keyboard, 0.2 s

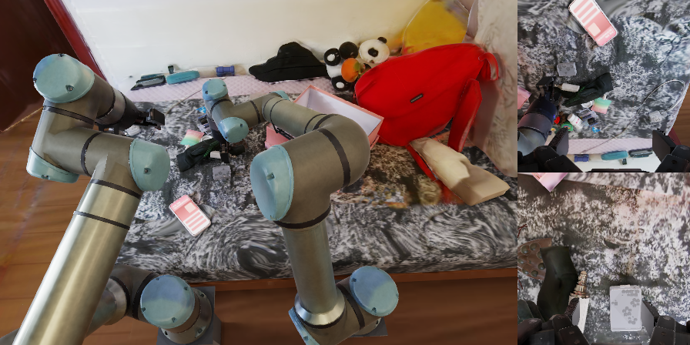R -146 890 696, 0 100 0, 7 0 -100, 67. L -316 558 532, -2 87 49, -100 0 -4, 88. Camera 980, -2 82 57, 100 3 0

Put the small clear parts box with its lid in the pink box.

R> a8 f5 s12 q1 x1
